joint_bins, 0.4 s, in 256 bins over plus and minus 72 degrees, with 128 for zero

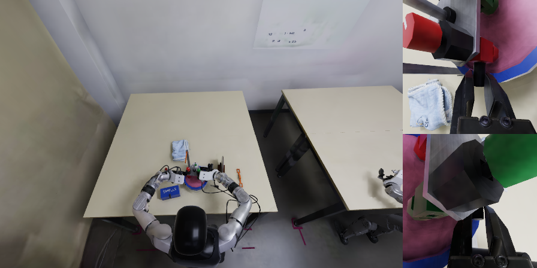R joints -79 -49 88 23 39 -12 14, 403 -28 100, 56 71 -43, 74 -18 65, 13. L joints -72 63 -71 22 -22 -20 -41, 366 84 104, 38 -67 -64, -77 16 -62, 13. Camera -65 -41 1072, 62 1 -79, 0 -100 -2

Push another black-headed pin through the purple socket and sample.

128 132 127 134 128 126 130 0 128 130 128 125 129 131 130 0
